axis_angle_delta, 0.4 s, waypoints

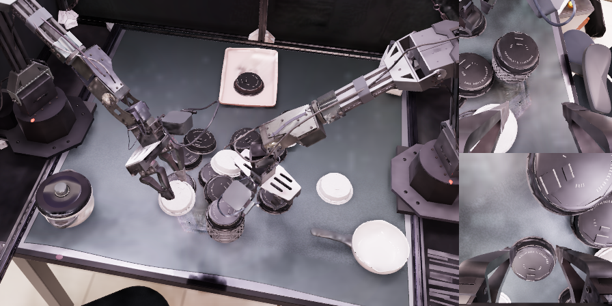R -124 -90 35, -1 2 -100, 51 86 1, 54. L -180 90 124, -35 -56 -75, -94 15 32, 54. Camera -718 -121 982, 59 11 -80, 18 -98 0

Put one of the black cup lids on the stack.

right position: 2.3 -1.6 -1.5; rotation: -0.91 0.05 -0.41 0.4
left position: 0.0 -0.1 0.0; rotation: -0.76 0.64 -0.13 0.3
